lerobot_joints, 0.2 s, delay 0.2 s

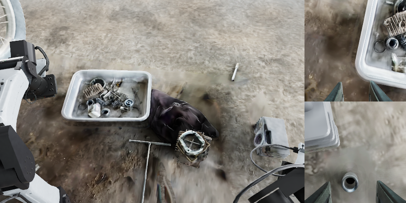R joints -57 86 40 -21 -19 -38, 214 -476 39, 48 -12 -87, -25 -97 0, 49. L joints 19 91 82 -57 0 0, 354 374 188, 39 13 -91, 33 -94 0, 30. Camera -100 -39 830, 58 6 -81, 11 -99 0
{"right_j1.pos": -56.8, "right_j2.pos": 85.8, "right_j3.pos": 40.1, "right_j4.pos": -21.5, "right_j5.pos": -19.5, "right_j6.pos": -38.2, "right_grip.pos": 50, "left_j1.pos": 18.9, "left_j2.pos": 90.9, "left_j3.pos": 82.1, "left_j4.pos": -57.0, "left_j5.pos": -0.1, "left_j6.pos": -0.3, "left_grip.pos": 30}

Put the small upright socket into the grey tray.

{"right_j1.pos": -55.1, "right_j2.pos": 88.9, "right_j3.pos": 38.9, "right_j4.pos": -17.9, "right_j5.pos": -18.6, "right_j6.pos": -36.5, "right_grip.pos": 49, "left_j1.pos": 18.9, "left_j2.pos": 90.9, "left_j3.pos": 82.1, "left_j4.pos": -57.0, "left_j5.pos": -0.1, "left_j6.pos": -0.3, "left_grip.pos": 30}
